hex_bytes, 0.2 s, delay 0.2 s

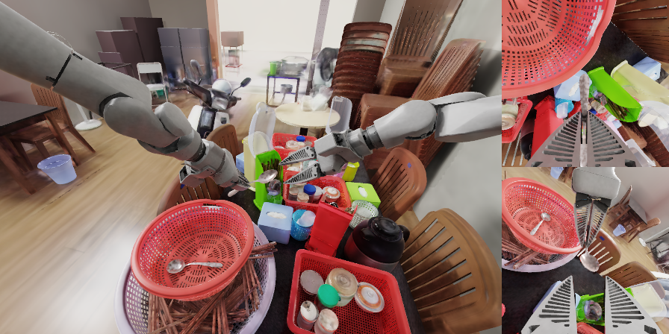R 115 386 507, -70 65 30, -17 -56 81, 53. L -13 428 498, 46 78 43, -29 -32 90, 7. Base. Camera 746, 0 58 81, 100 -1 0

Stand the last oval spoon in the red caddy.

8137FD7F87FB80083B8AA7CC7FF8148267CF86CFFF800800800
